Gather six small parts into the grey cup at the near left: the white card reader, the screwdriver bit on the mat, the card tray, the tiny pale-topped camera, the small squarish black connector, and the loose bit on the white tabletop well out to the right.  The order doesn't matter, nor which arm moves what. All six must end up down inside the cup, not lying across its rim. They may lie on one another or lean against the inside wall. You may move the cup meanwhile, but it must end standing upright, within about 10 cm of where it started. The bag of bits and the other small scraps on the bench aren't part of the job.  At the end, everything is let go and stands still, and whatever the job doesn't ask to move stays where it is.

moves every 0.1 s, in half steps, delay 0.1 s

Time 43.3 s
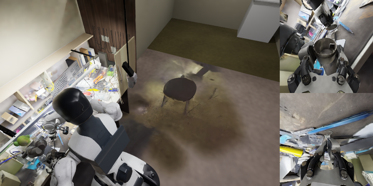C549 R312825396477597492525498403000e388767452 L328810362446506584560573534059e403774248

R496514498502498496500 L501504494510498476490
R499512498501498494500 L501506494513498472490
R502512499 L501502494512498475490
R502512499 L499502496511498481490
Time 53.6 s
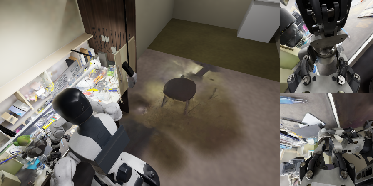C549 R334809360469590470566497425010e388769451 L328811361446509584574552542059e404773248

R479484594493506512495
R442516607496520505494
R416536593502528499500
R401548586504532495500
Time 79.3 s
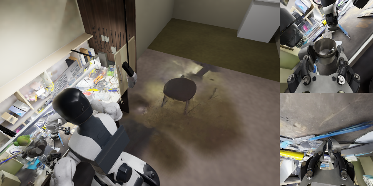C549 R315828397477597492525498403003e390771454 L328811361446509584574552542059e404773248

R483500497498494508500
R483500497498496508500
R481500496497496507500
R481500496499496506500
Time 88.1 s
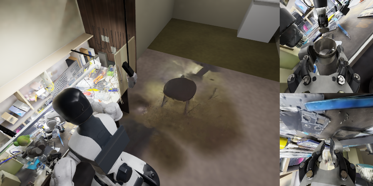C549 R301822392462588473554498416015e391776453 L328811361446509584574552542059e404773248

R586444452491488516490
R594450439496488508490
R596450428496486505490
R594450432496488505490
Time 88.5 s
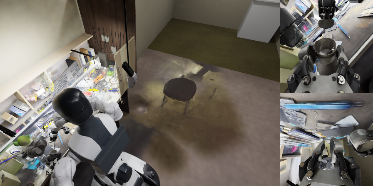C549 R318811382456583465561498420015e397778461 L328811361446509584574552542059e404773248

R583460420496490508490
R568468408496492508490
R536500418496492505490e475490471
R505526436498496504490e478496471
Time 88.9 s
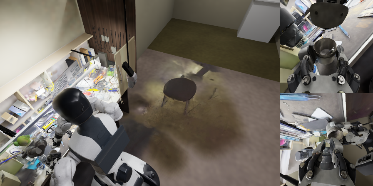C549 R332803365454579459565498424015e396778459 L328811361446509584574552542059e404773248

R491534472
R493526486
R494516499501500497514
R499510498501500497508
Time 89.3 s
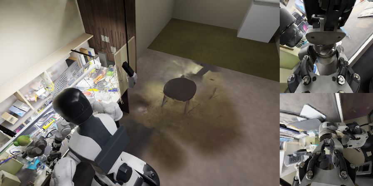C549 R331808359453578459565499424015e394778456 L328811361446509584574552542059e404773248

R500506500500500500506
R502504499
R503504501
R501504502
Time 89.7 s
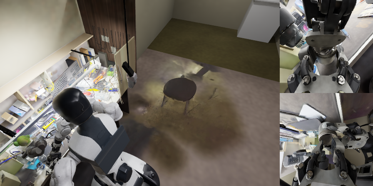C549 R331808359453578458566499425023e393778455 L328811361446509584574552542059e404773248

R501504502
R501504502
R507490507
R514474510
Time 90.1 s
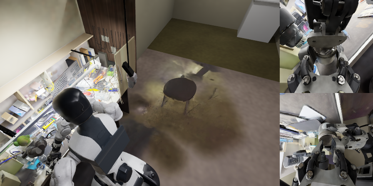C549 R331808359454578459566499425023e394778456 L328811361446509584574552542059e404773248

R509470545502500496493
R500474579504500495493
R475498606505510497493
R463520609505516497500
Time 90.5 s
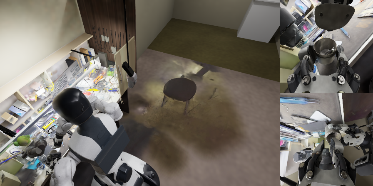C549 R332805370456581461565499424017e397776462 L328811361446509584574552542059e404773248

R457538611504520495500
R454540608501520494500
R452540607501520497500
R449538607501520497500
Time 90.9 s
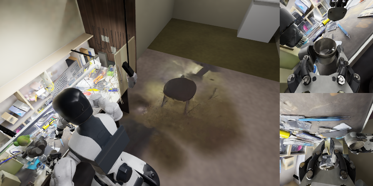C549 R324812392454583468555499417014e405777470 L328811361446509584574552542059e404773248

R444534607502520499500
R437530607498520501500
R434530592500516500500
R434532581502514496500
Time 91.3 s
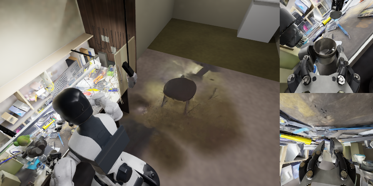C549 R312819413451583475544499410014e409778473 L328811361446509584574552542059e404773248

R446524546503508493500
R460516522503506493500e471506471
R479506505e481510479
R491500497
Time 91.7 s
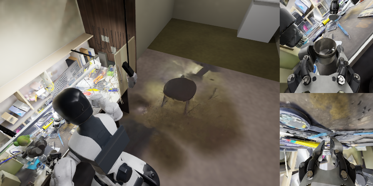C549 R303824422453586479538499408014e405778470 L328811361446509584574552542059e404773248

R498498497
R498498497
hold
hold
hold
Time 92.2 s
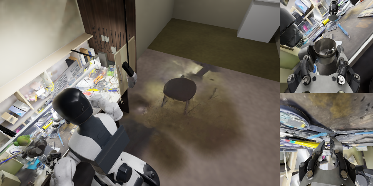C549 R302824422453586479538499408014e404779469 L328811361446509584574552542059e404773248

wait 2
R500500500492496498500
R499502498482494495500
R497506502472494487500
R496508505468492481500
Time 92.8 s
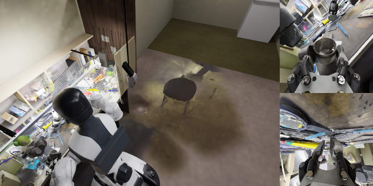C549 R303824421456585470542490410014e404779468 L328811361446509584574552542059e404773248

R495506503474492479500e473512463
R495504503483492478500e464508454
R497502495488496486500
R496500498495500496500
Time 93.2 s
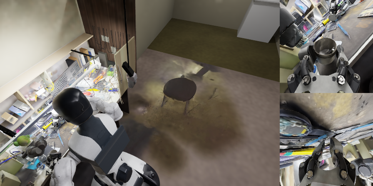C549 R303825421471584455545470416014e400780463 L328811361446509584574552542059e404773248

hold
hold
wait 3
R499500498502496496495
R499504498506494494495
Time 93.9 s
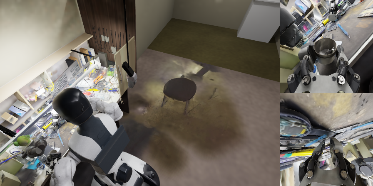C549 R302825421473584453545468416013e398780461 L328811361446509584574552542059e404773248

R499506498507494493500
R501510502506496491500
R501510502504498492500e485502478
R501508502503498493500e488506479
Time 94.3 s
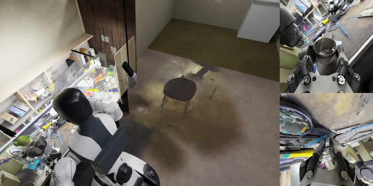C549 R302826421478587456546469417009e395778458 L328811361446509584574552542059e404773248

R501506497
R500504500
hold
hold
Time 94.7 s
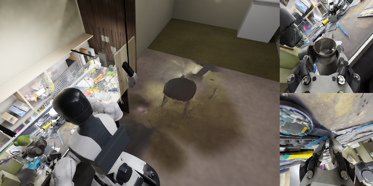C549 R302827421481588456546469417009e394778456 L328811361446509584574552542059e404773248

hold
R503502501502500499491
R500502500502500499491
hold
hold
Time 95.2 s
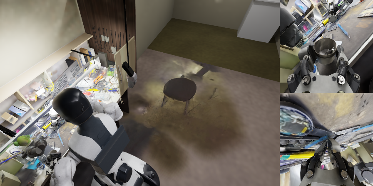C549 R302827421481588456546469417000e394778456 L328811361446509584574552542059e404773248

hold
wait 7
R500494500497502507500
R500486500493504512500
R502488503492508513515
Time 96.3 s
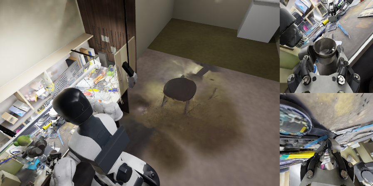C549 R302826420478587456546470417000e395779456 L328811361446509584574552542059e404773248

R501488504492508510515
R501494502494504506512
R500496500
hold
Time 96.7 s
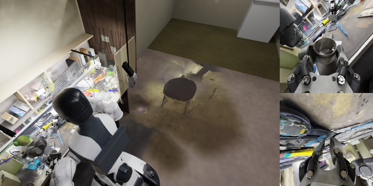C549 R302825421472584454545469416014e399782460 L328811361446509584574552542059e404773248

R498496501
R498496504
R499496503
hold
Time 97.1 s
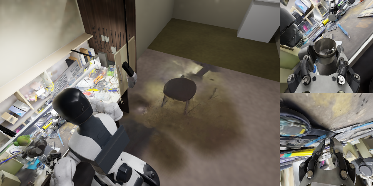C549 R302825421472584454545469416014e399783460 L328811361446509584574552542059e404773248

hold
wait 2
R499500498506504506496
R499502498513506513500
R503506493520506515500
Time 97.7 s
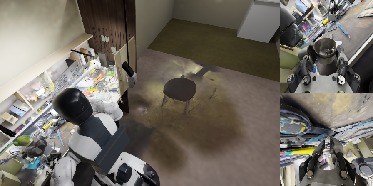C549 R302824421468584456543472414012e400783461 L328811361446509584574552542059e404773248

R506508494523506513500
R504506492519502507500
R504504495514500503500
R502508499511500495500
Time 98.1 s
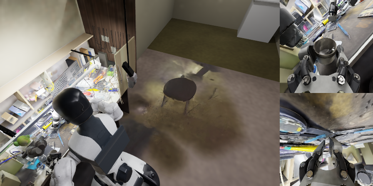C549 R302825421460586469541487410011e402785463 L328811361446509584574552542059e404773248

R502510496509498492500e483474500
R499506498504498495500e487476502
hold
R499500506502508499500
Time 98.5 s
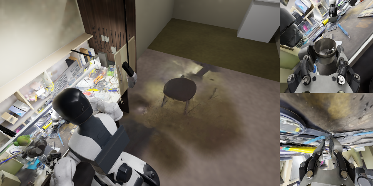C549 R302827420463589472542489410011e401782463 L328811361446509584574552542059e404773248

R499502506504514499500
R499502506504520499500
R499502506504524499500
R501504504505526497500e494486502
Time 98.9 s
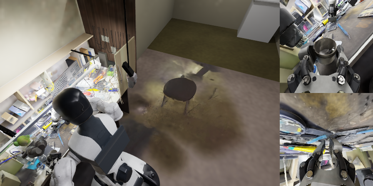C549 R301826422460589479530491405011e400782463 L328811361446509584574552542059e404773248

R499504503507524496500e488478501
R498500504507520496500
R498500501505518497500
R500502500502508496500
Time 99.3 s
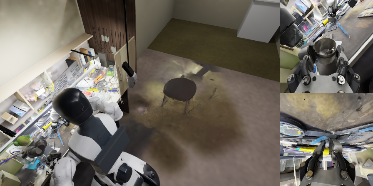C549 R301827423460591489512493401011e399779462 L328811361446509584574552542059e404773248

R503504498502500496500
R503504498e495484503
R502504496e495486503
hold
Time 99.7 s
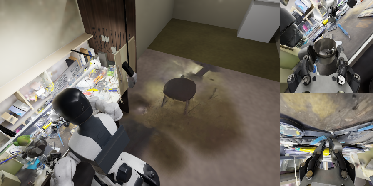C549 R301827423461592490510493401011e398778462 L328811361446509584574552542059e404773248

R502502503
R502502503
R502502503
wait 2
R501496502499500506500
R503488501499502513500
R501490497492492513500
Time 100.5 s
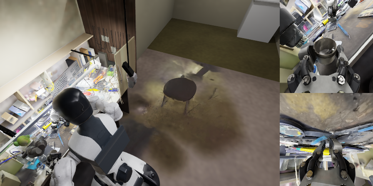C549 R302827423459591491510494401011e399778463 L328811361446509584574552542059e404773248

R497492492487480509500
R497496495479472505500
R498498494475468502500
R500498500478468496500
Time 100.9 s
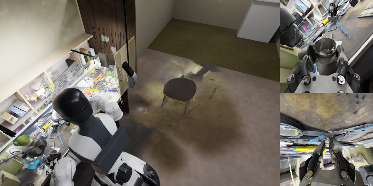C549 R302826421458587473527484405011e402780466 L328811361446509584574552542059e404773248

R499498498479468490500
R495494496484472487500e463500460
R495492496490474485500e455494448
R496498491496484486500
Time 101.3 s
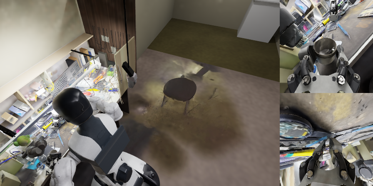C549 R303826421474585455546470416011e399779462 L328811361446509584574552542059e404773248

R494502494504494488500
R494500494506496491500
R496500493504496495500
R497500495e489502481
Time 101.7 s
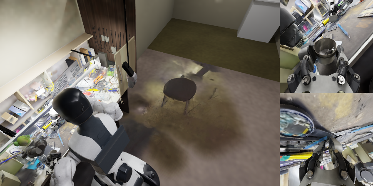C549 R303827421483588455548468418011e393777456 L328811361446509584574552542059e404773248

R499500496501498497500e493508483
R500500493
R498500494
R498500494
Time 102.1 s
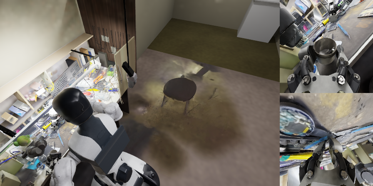C549 R303827421485589456548467418011e392777454 L328811361446509584574552542059e404773248

R498500494
R499500496
hold
hold
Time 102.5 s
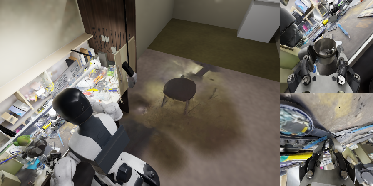C549 R303827420485589456548467419010e392777453 L328811361446509584574552542059e404773248

hold
R499498498
R499496498
hold
R501498502
R501500502
R501502502
R499504503
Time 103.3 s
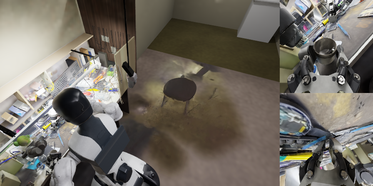C549 R303827420485588456548467419010e392777453 L328811361446509584574552542059e404773248

R499504503
R499504503
R501504504
R501504504
R502504503
R502504503
R501504502
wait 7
R501504502501500502500
R501504502
R502504503502502503500
R502504503
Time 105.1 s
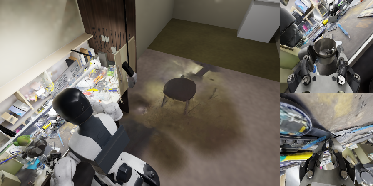C549 R303827420484588456549468419009e392778454 L328811361446509584574552542059e404773248

R502504503504500502500
R501504504
R501504504502500503500
R502504506
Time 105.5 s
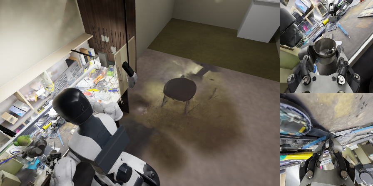C549 R303827420482588457549470418009e393778455 L328811361446509584574552542059e404773248

R503504505
R503504505
R503504505
R502504503
R502504503
R502504503
R502504503
R502504503
R502504503
R502504503
R502504503
R502504503
R502504503
R502502503
R502500503
R502492503498502504500
R502484503495504511500
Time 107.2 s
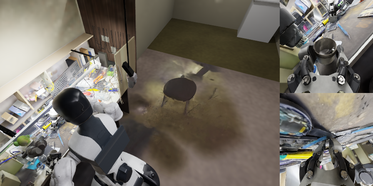C549 R303827420481588457549471418009e394779456 L328811361446509584574552542059e404773248

R502484496491506508490
R501486487488506503490
R498492487493502497500
R497498495499498496500
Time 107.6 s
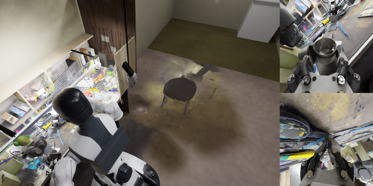C549 R304827420477586454546468417000e397782458 L328811361446509584574552542059e404773248

R497496495
R497498495501498497500
R498498497500504500500
R496498498500510500500
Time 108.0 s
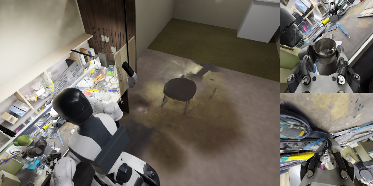C549 R304827420480587454546467417000e396781457 L328811361446509584574552542059e404773248

R496498501499516503500
R494498502499520503500
R494498506499522503500
R494498506499522503500
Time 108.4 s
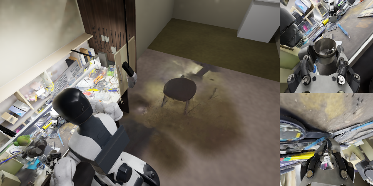C549 R303827420474587457535467412000e398783458 L328811361446509584574552542059e404773248

R496498505499520503500
R496496505499520503500
R494496506499518503500
R494496506499514503500
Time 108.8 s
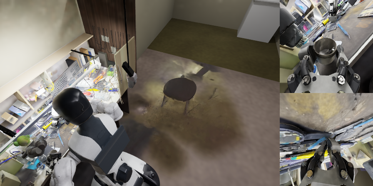C549 R302827421467586462522468408000e400785460 L328811361446509584574552542059e404773248

R495496503499506503500
R498496501
R498490501499502506500
R497484499498504511500
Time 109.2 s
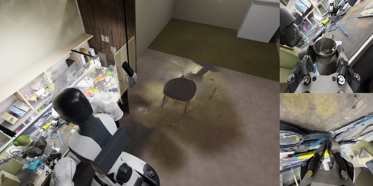C549 R301827422465586463518468407000e401786460 L328811361446509584574552542059e404773248

R498484497498504508514
R498486494497500507514
R497486495498500504512
R496488498
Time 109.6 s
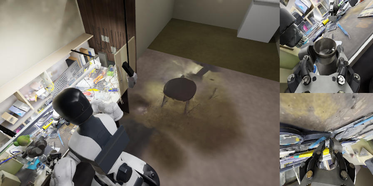C549 R301826422461585464517468407012e403788461 L328811361446509584574552542059e404773248

R495488496
R495488496
R495488496
R498490497
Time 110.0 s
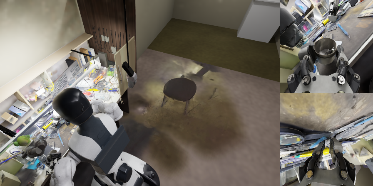C549 R301826422461584464517468407013e403788461 L328811361446509584574552542059e404773248

R498492497
R499496498
hold
hold
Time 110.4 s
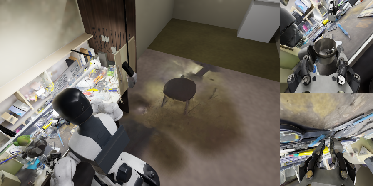C549 R301825422460584463517467407013e403787461 L328811361446509584574552542059e404773248

hold
R501500497504494502494
R501500494508488502494
R501502494512482504500
R501502494515480504505
R501504494516480506500
